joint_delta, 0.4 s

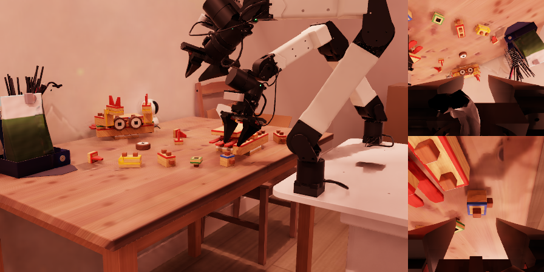R joints 54 127 99 -33 -9 -20, 297 147 72, 13 48 -87, -97 25 0, 55. L joints 13 58 59 -42 17 36, 310 319 272, 76 -12 -64, 38 88 29, 40. Camera -296 1139 334, 56 -80 -21, -82 -58 0

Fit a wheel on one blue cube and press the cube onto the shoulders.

R508559523536504507499 L500500500500500500501
